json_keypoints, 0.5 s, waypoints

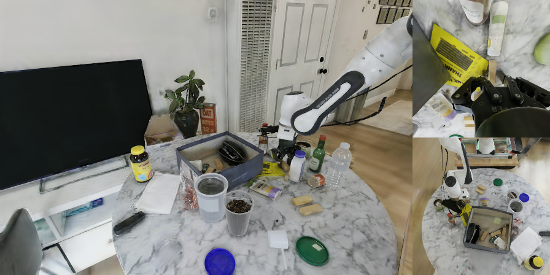R 581 -229 17, -1 1 -100, -51 -86 0, 44. Camera 247 571 577, 66 -60 -45, -69 -72 -5
{"arm": {"points": [581.6, -229.4, 137.0, 597.3, -201.0, 17.0, 564.5, -256.3, 16.9]}}

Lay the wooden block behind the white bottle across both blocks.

{"arm": {"points": [580.0, -228.8, 139.5, 595.2, -201.2, 19.4, 562.9, -256.1, 19.6]}}
